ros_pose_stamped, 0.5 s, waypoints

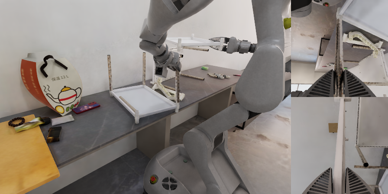R 366 -345 389, 94 32 9, 8 3 -100, 29. L 303 69 281, 27 -82 -51, 95 32 0, 21. Camera -281 782 503, 70 -59 -39, -65 -76 0
right_pose: {position: {x: 0.3658, y: -0.3455, z: 0.3891}, orientation: {x: -0.549, y: 0.394, z: -0.430, w: 0.599}}
right_gripper: {position: 0.0293}
left_pose: {position: {x: 0.3026, y: 0.0687, z: 0.2808}, orientation: {x: 0.507, y: 0.705, z: -0.291, w: 0.402}}
left_gripper: {position: 0.0207}

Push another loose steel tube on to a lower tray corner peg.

right_pose: {position: {x: 0.3659, y: -0.3456, z: 0.3888}, orientation: {x: -0.549, y: 0.393, z: -0.429, w: 0.599}}
right_gripper: {position: 0.0000}
left_pose: {position: {x: 0.3122, y: 0.0355, z: 0.2827}, orientation: {x: 0.529, y: 0.738, z: -0.247, w: 0.339}}
left_gripper: {position: 0.0133}
